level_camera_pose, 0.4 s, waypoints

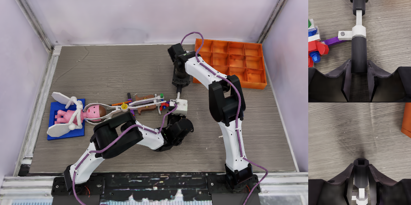R 108 923 621, 5 93 38, 99 1 -16, 24. L 88 939 481, 13 27 95, 99 1 -14, 24. Camera 962, -1 87 49, 100 2 0
R527731405505593538599501484024 L522735370513527595599501486024

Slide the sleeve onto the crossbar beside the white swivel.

R525733395504596527599500486019 L522735371513526596599500487020
